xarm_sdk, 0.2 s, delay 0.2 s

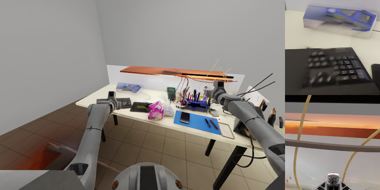R 564 -511 228, 97 -16 -17, -16 -99 2, 10. L 508 233 129, 89 2 -45, 1 -100 -1, 119. Base. Camera -243 26 587, 89 0 -46, -1 -100 -1
right.set_servo_cartesian([564.3, -510.8, 228.4, 173.0, -79.9, -2.4])
right.set_gripper_position(74)
left.set_servo_cartesian([508.1, 232.6, 128.7, -178.5, -63.4, -0.6])
left.set_gripper_position(842)
base.move(0.0, 0.0, 0.0)

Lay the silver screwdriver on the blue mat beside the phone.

right.set_servo_cartesian([558.7, -510.2, 236.6, 174.8, -80.5, -4.6])
right.set_gripper_position(38)
left.set_servo_cartesian([508.1, 232.7, 128.6, -178.5, -63.4, -0.6])
